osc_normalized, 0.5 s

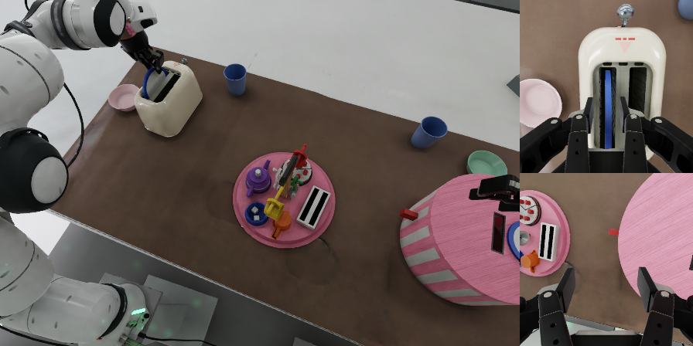R 482 -342 349, 22 26 -94, 7 -97 -25, 64. L 676 568 194, 18 -2 -98, -5 -100 1, 33. Camera 151 -4 859, 40 16 -90, 36 -93 -1

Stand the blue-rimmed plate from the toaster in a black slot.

[0.000, 0.000, 0.000, 0.000, 0.000, 0.000, -0.46, -0.003, 0.001, -0.002, 0.000, 0.000, 0.000, 0.26]
